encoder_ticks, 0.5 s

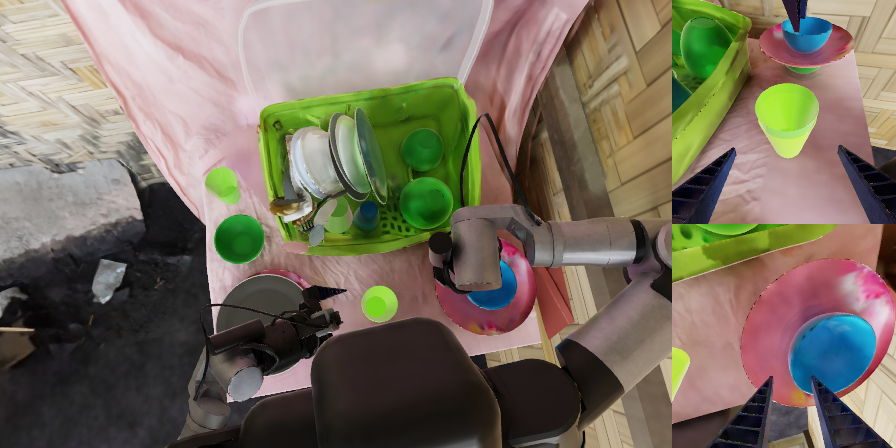R joints -69 -83 67 -141 -84 90 -3, 200 -276 142, -4 -20 -98, -17 -96 21, 40. L joints 12 31 -24 -138 61 59 141, 185 -27 117, 16 -87 -47, -98 -18 -1, 103. Camera 150 17 1076, 24 -5 -97, -22 -98 0
1263,1108,2814,445,1090,3073,2019,40,2188,2404,1773,473,2745,2725,3647,103

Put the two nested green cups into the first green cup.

1263,1107,2814,444,1090,3073,2019,40,2162,2353,1723,514,2684,2724,3639,103
